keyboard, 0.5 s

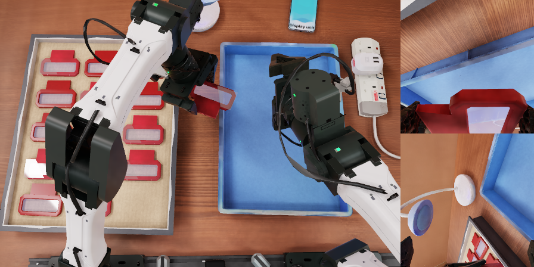R 143 677 323, -20 56 81, 16 83 -54, 90. L -5 743 318, 36 92 -17, 46 -2 89, 71. Camera 888, -1 95 30, 100 1 0

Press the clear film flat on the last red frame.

R> d47 r9 w2 L> a13 r1 s24 i6 e20 j2 x16
